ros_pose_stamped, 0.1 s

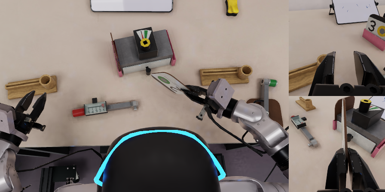R 252 -100 113, 53 80 -29, 84 -53 8, 3. L 245 280 130, 92 -32 -21, -32 -95 2, 25. Camera 62 15 671, 30 -1 -95, -4 -100 0
right_pose: {position: {x: 0.2516, y: -0.1004, z: 0.1132}, orientation: {x: -0.692, y: -0.407, z: -0.536, w: 0.260}}
right_gripper: {position: 0.0030}
left_pose: {position: {x: 0.2454, y: 0.2796, z: 0.1296}, orientation: {x: 0.770, y: -0.120, z: 0.617, w: 0.109}}
left_gripper: {position: 0.0250}

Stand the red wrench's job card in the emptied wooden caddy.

right_pose: {position: {x: 0.2421, y: -0.0791, z: 0.1314}, orientation: {x: -0.660, y: -0.377, z: -0.496, w: 0.421}}
right_gripper: {position: 0.0000}
left_pose: {position: {x: 0.2452, y: 0.2797, z: 0.1296}, orientation: {x: 0.770, y: -0.121, z: 0.617, w: 0.109}}
left_gripper: {position: 0.0264}
